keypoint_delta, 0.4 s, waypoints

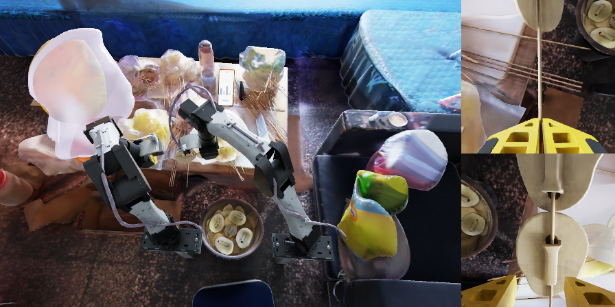R -79 787 445, -5 99 9, -21 -10 97, 34. L -281 809 411, 49 86 11, 22 0 -97, 1. Camera 1363, 0 88 48, 100 0 0

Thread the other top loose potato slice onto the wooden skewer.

R504486502496501500495497509 L500500500498501503500501494
